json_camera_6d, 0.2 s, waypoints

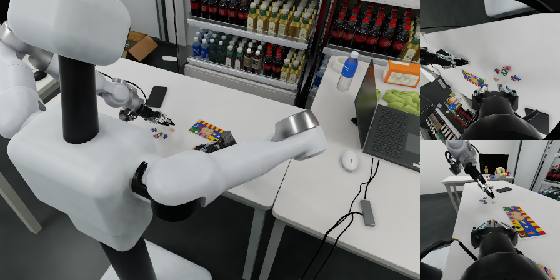R -58 34 1328, -65 -6 76, 66 -54 52, 10. L -174 -69 1391, 64 32 70, -74 3 67, 35. Camera 978, 0 -70 -71
{"right": {"position": [-0.058, 0.034, 1.328], "rotation": [-0.373, -0.842, -0.389, 0.662, -0.536, 0.524], "gripper": 0.010}, "left": {"position": [-0.174, -0.069, 1.391], "rotation": [-0.190, 0.948, -0.256, -0.744, 0.031, 0.667], "gripper": 0.035}}

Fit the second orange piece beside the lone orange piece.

{"right": {"position": [-0.058, 0.034, 1.328], "rotation": [-0.376, -0.843, -0.386, 0.657, -0.536, 0.530], "gripper": 0.009}, "left": {"position": [-0.170, -0.070, 1.389], "rotation": [0.170, 0.828, -0.535, -0.745, 0.463, 0.480], "gripper": 0.036}}
